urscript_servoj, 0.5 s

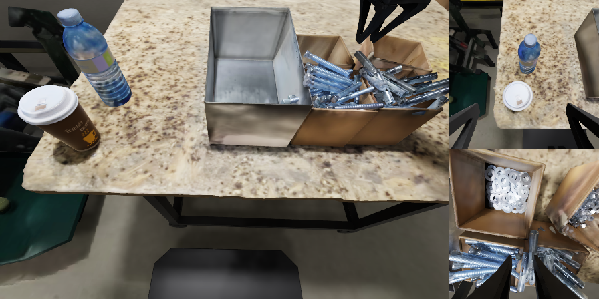R joints -115 40 115 -96 -117 -40 77, 580 -228 167, -1 0 -100, 17 -99 -1, 25. L joints 114 -74 -83 147 83 73 -86, 421 302 273, 65 0 -76, 1 -100 0, 99. Torso joints 100. Base. Camera 219 24 358, 52 -1 -85, 2 -100 2
servoj([-1.9984, 0.7059, 2.0069, -1.6808, -2.0340, -0.6940, 1.3422]) # right
rq_move(192) # right
servoj([1.9929, -1.2989, -1.4550, 2.5672, 1.4532, 1.2693, -1.5052]) # left
rq_move(2) # left
set_torso([0.100])
set_base([0.000, 0.000, 0.0000])

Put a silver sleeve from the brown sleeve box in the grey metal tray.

servoj([-1.9980, 0.7232, 2.0069, -1.6864, -2.0320, -0.7187, 1.3393]) # right
rq_move(189) # right
set_base([0.000, 0.000, -0.0001])
